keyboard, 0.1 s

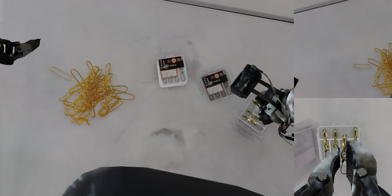R 274 978 209, -25 95 20, 61 0 79, 7. L -279 799 337, 37 55 74, 90 0 -44, 120. Camera 1032, 0 97 23, 100 0 0

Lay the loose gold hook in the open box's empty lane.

R> x7
